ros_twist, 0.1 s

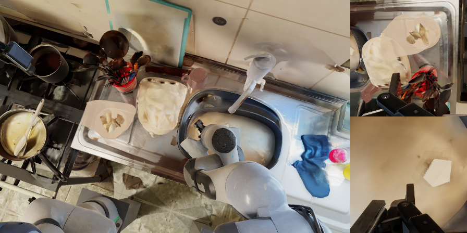R 415 -55 191, 20 11 -97, 46 87 19, 57. L 332 434 694, -10 -23 -97, 0 97 -23, 88. Camera 186 -1 1368, 22 7 -97, 30 -95 0

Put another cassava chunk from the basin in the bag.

right_twist: {linear: {x: 0.000, y: 0.000, z: 0.000}, angular: {x: 0.00, y: 0.00, z: 0.00}}
right_gripper: {position: 0.058}
left_twist: {linear: {x: 0.000, y: 0.000, z: 0.000}, angular: {x: 0.00, y: 0.00, z: 0.00}}
left_gripper: {position: 0.088}
